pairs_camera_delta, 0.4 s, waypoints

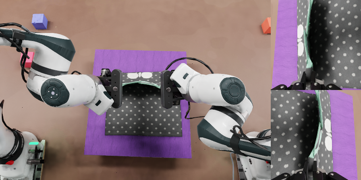R 118 -12 870, -36 -4 93, -4 -100 -6, 12. L -83 -16 859, 32 -6 95, -2 100 7, 12. Camera 1032, -1 -34 -94

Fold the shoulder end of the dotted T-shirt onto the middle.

R: position x=+12 y=+45 z=+43 rotation rx=+6.6 ry=+2.4 rz=-1.9 grip=-12 | L: position x=+0 y=+52 z=+56 rotation rx=+5.9 ry=-1.3 rz=+0.9 grip=-12
